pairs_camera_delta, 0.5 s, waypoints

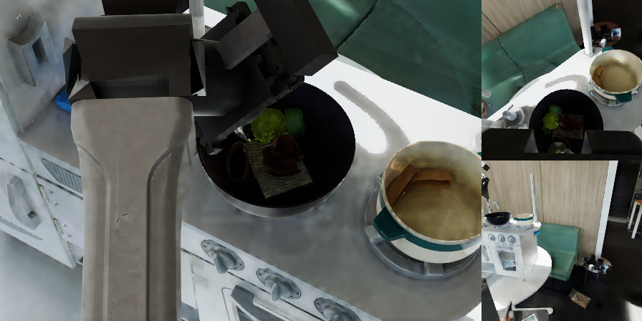R 3 -46 679, 57 -5 82, 43 87 -24, 11. Camera 761, 0 -54 -84

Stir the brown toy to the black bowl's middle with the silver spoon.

position x=-4 y=-1 z=+2 rotation rx=-0.2 ry=-0.3 rz=-0.2 grip=-11
